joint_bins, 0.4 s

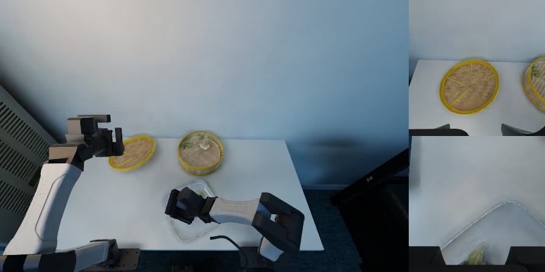R joints 62 96 46 1 -12 -13, 157 40 38, 13 65 -75, 98 -19 0, 26. L joints 1 75 83 -50 1 0, 337 303 299, 75 1 -67, 2 -100 1, 74. Camera -78 -30 893, 63 -4 -77, -2 -100 3

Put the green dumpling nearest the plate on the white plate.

128 136 130 127 128 128 74 128 128 128 128 128 128 254
